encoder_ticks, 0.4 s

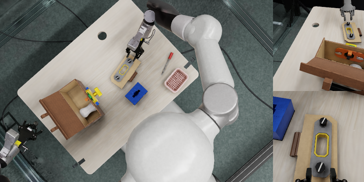R joints 63 32 -119 -37 58 -41 64, 394 -180 59, -22 73 -65, 96 28 0, 32. L joints -85 68 122 -61 -63 -24 -63, 433 363 220, 22 -74 -64, -96 -27 -3, 0. Camera 182 -22 1421, 5 -4 -100, -67 -74 0
2768,2418,690,1629,2709,1587,2779,32,1076,2817,3437,1354,1328,1780,1327,0

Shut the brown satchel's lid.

2768,2418,690,1629,2709,1587,2779,32,1115,2782,3440,1366,1321,1764,1365,0
